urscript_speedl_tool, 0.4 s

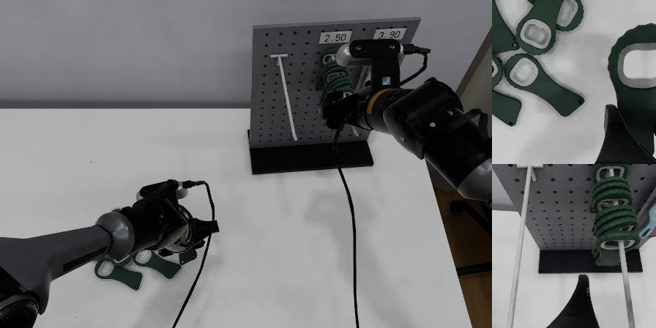R 178 497 426, -7 73 68, 100 2 9, 68. L -111 738 291, 3 97 24, 97 -9 22, 30. Camera 844, 1 84 54, 100 -1 0

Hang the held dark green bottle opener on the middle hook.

speedl(in_tool([-0.186, -0.109, -0.060, 0.25, -0.58, 1.14]), a=5) # right
rq_move(81) # right
speedl(in_tool([-0.045, 0.046, -0.079, -0.14, 0.21, 1.43]), a=5) # left
rq_move(213) # left
